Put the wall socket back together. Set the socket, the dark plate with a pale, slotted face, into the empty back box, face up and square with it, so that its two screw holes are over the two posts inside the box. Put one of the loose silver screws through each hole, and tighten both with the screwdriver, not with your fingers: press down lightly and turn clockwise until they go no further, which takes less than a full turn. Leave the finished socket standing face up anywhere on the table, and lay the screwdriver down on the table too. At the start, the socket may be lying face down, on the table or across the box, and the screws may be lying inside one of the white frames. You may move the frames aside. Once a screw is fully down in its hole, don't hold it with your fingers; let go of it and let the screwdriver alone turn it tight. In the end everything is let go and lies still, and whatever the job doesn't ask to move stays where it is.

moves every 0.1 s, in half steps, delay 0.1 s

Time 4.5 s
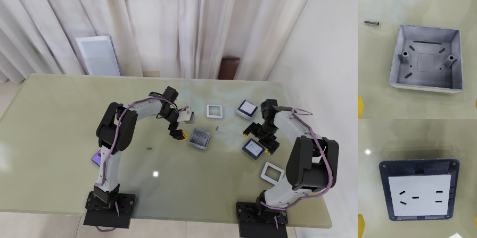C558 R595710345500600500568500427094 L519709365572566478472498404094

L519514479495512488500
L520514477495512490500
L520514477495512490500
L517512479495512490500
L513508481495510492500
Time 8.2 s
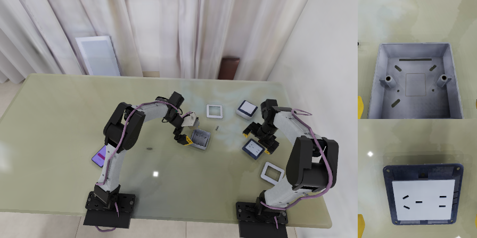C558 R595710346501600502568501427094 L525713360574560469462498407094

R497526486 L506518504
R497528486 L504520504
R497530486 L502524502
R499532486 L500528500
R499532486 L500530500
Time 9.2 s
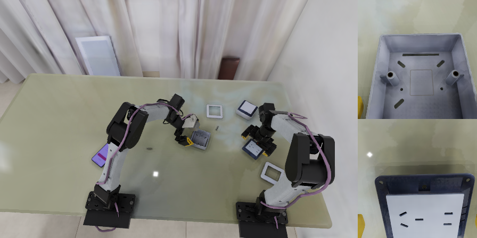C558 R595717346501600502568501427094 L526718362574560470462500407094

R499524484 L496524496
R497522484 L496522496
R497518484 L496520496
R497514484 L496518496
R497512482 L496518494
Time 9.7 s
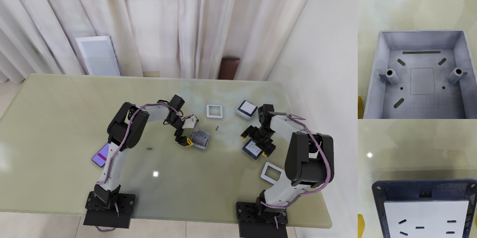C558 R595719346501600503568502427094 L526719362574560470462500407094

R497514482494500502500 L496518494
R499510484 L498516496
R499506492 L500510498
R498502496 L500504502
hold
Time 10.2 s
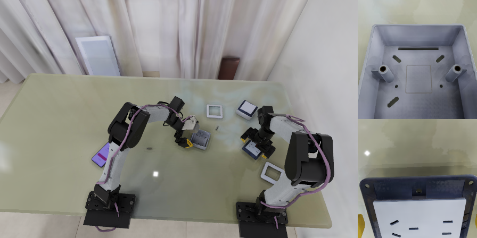C558 R595720344500600501568500427094 L526721361574560470463498407094

hold
hold
hold
R498500500500500500460 L500498500502500500481
R498500500500500500460 L500498500502500500481
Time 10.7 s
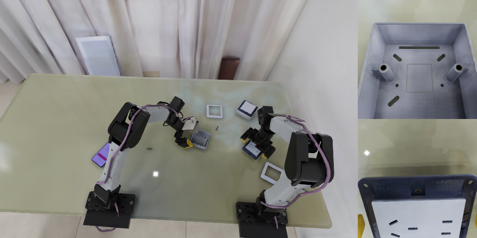C558 R595720344500600500568500427088 L526721361574561470464499407091

R500500500500500500460 L500498500500500500489
R500500500500500500460 L500498500500500500490
R500500500500500500460 L500498500500500500490
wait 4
R500492500 L500492500
R500486500 L500484500
R500474500 L504480470502494500490
R500462500 L510476443502486502490
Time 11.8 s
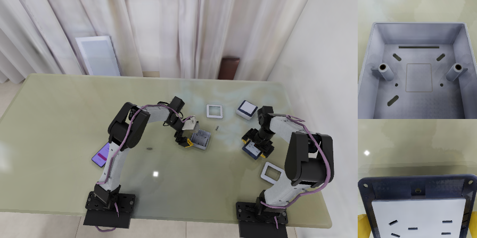C558 R595720344500600500568500427081 L526722361574561471464499407086

R500456502 L513474435502486502490
R483450507504494500490 L522474437504482500490
R467446508506488500490 L526476448506476496490
R462450505506488500490 L521476461506476494490
R456450503506486500490 L523476460506474494490
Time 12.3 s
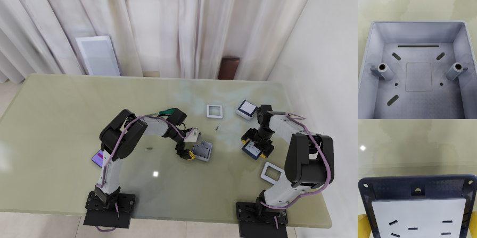C558 R592717342500600497571498430081 L526721344573563474470495405086

R454450499506486500490 L527478456509474493490
R460452501508488501490 L523478460509476493490
R458450499508488501490 L523484456507474492490
R462450499508490501490 L523490463505472492490
R460452499508490501490 L519494463505472492490
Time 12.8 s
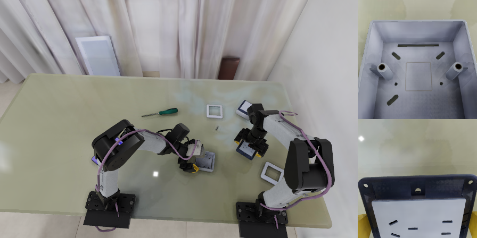C558 R583712340500600497578498438081 L529722330575563483480498402086

R474458502508494501490 L516492479502480494490
R476460500508494501490 L510494501502484496490
R474460498506494500490 L505498514502488498490
R470458498508492501490 L501500514502490498490
R472458500508492501490 L501502512502494498490
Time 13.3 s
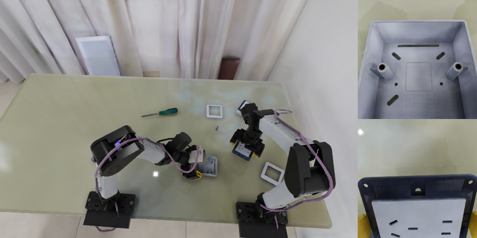C558 R578709338501600496582497444081 L531722325578562489487499401086

R480462503508496501490 L501502510
R484464503508496501490 L501502510
R484464503508498501490 L501502510
R484464501508496503490 L501502510
R482462503508496503490 L501502510
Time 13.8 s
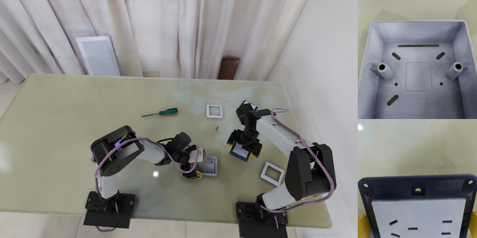C558 R574707336501600496585497447081 L531722325578562490488499401086

R486466505508498503490 L501502508
R487468507508498503490 L499502508
R491472507510500503490 L500502506
R493472510510500503490 L498502506
R493472510510500503490 L498502504
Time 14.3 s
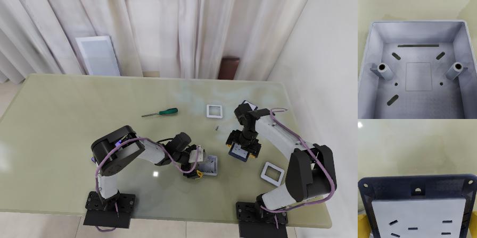C558 R573705336501600496586497449081 L531722325579561491489499401086

R493474510508500503490 L498502504
R495478508508500501490 L498502502
R496486506
R500494500
R502500500
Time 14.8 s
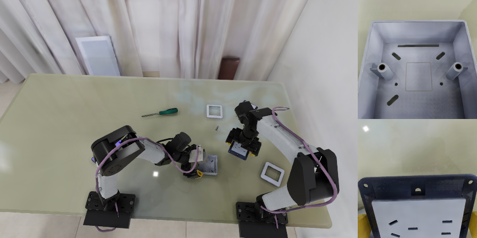C558 R572702337500600500586500449081 L531722326579561491490499401086

hold
hold
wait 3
L498502500500500500514
L498502500500500500509
L498502500500500500507
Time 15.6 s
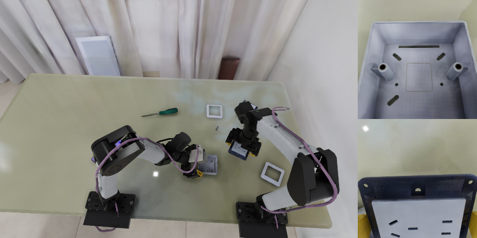C558 R572702336500600500586500449081 L531722326578562492490500400090

L504492496
L508488497
L508488497
L506490496
L506490496
L496480498
L484472499
R484500499500496502490 L462454501
R468500498498490500490 L444438504
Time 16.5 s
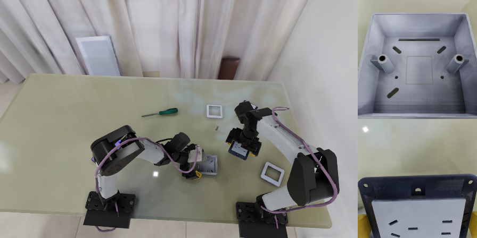C558 R572702337500600500586500449081 L529722326578562492491499400094

R470500498498490500490 L454450501
R458500497498486502490 L447472508500504502500
R452504493496484500490 L433498515497504508500
R445506490496482500490 L422508523495502510500
R441506486496480500490 L418500520497504508500
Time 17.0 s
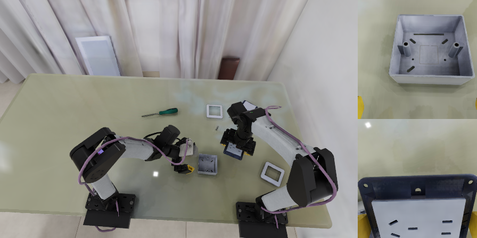C558 R564701336500600502591501458081 L519714332578562495493501400094

R443504486496482500490 L419494514498506504500
R445504486496484500490 L421492507498508502500
R443506484496484500490 L418494504498506502500
R443506478494482500490 L416494500496508500500
R447506478494484500490 L422494497496506500500
